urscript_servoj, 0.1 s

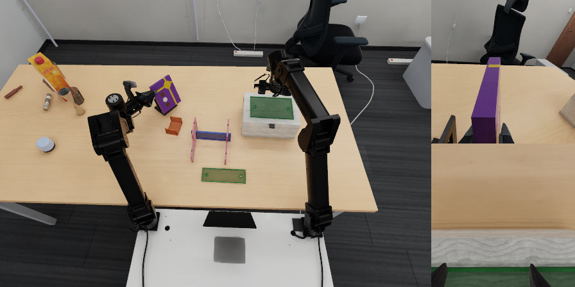R joints 18 132 136 -65 10 17, 533 -177 145, 45 -2 -89, -5 -100 0, 59. L joints 22 118 64 57 61 -24, 517 343 153, 77 -64 -2, -58 -71 39, 14. Camera -189 31 905, 51 3 -86, 4 -100 -2
servoj([0.3140, 2.3023, 2.3681, -1.1368, 0.1794, 0.2906]) # right
rq_move(83) # right
servoj([0.3842, 2.0640, 1.1171, 0.9952, 1.0628, -0.4206]) # left
rq_move(214) # left

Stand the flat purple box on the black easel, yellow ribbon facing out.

rq_move(80) # right
servoj([0.4011, 2.1166, 1.1735, 1.0117, 1.0787, -0.4111]) # left
rq_move(255) # left
